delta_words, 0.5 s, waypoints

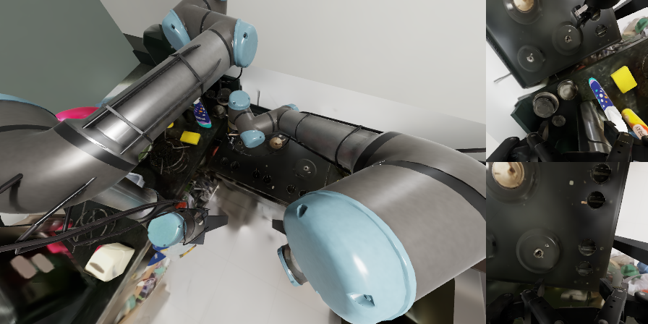R -79 661 384, -17 98 5, -30 -1 -95, 83. L -144 421 585, -22 94 27, -78 -1 -62, 84. Camera 855, -4 93 37, 100 4 0

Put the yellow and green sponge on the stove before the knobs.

R left 165 down 14 away 43 ccw 1 tipright 1 L left 18 up 35 near 23 cw 3 tipright 1 open 3
